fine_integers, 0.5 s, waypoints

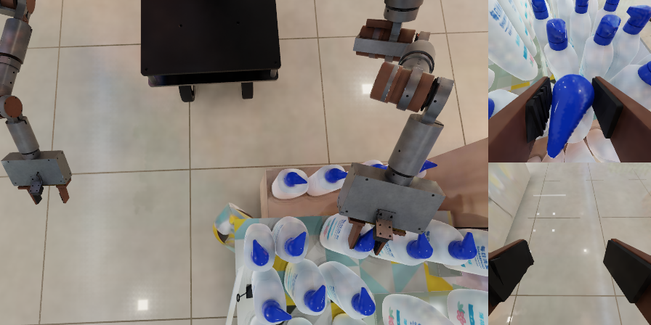R 659 -473 -94, 72 -1 -69, -1 -100 0, 72. L 813 303 236, 73 -23 -65, -29 -96 1, 37. Base. Camera 770 81 861, -19 1 -98, 6 100 0
65908,-47275,-9376,28862,-236,12339,7200,81279,30271,23608,27106,-3940,12487,3749,0,0,0

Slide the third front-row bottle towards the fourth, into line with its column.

65901,-47262,-9383,28873,-241,12326,7200,81334,30659,23258,27100,-3935,12479,2610,-14,7,7
